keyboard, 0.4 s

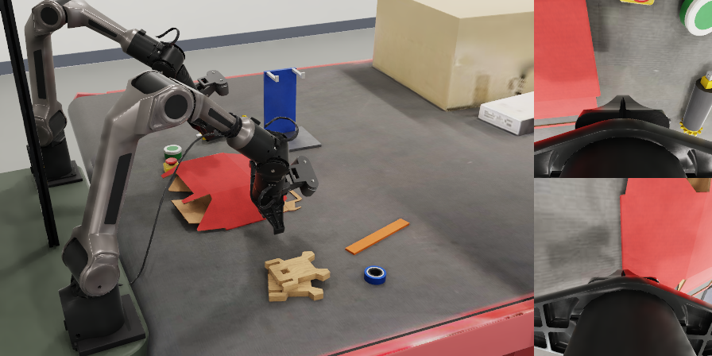R -4 661 1103, -11 85 51, -38 -51 77, 0. L -144 599 1365, 33 90 30, -46 -12 88, 0. Camera 692, 0 47 88, 100 0 0

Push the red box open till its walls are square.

R> f1 L> r1 s1
